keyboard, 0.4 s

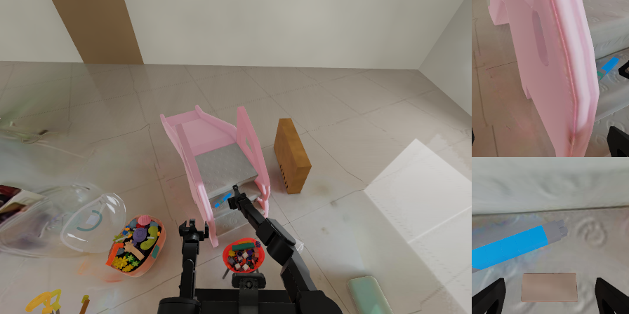R 9 1196 716, -32 70 64, 91 3 42, 70. L -194 1083 502, -2 36 93, 100 3 1, 99. Camera 1550, 1 75 67, 100 -1 0

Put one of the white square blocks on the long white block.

R> d7 r34 s27
